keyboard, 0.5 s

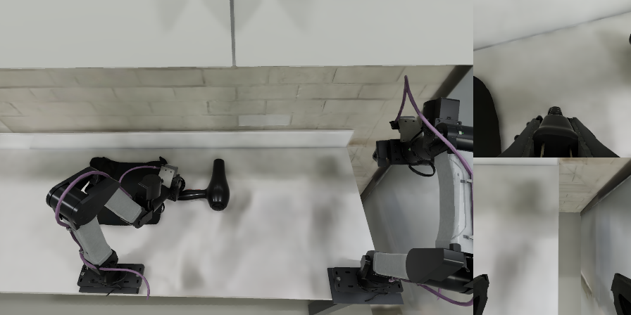R 425 639 439, 1 89 46, 100 -1 0, 90. L -256 901 528, 30 47 83, 93 3 -35, 21. Camera 952, -2 82 57, 100 2 0

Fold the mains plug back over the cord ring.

L> d1 r1 z22
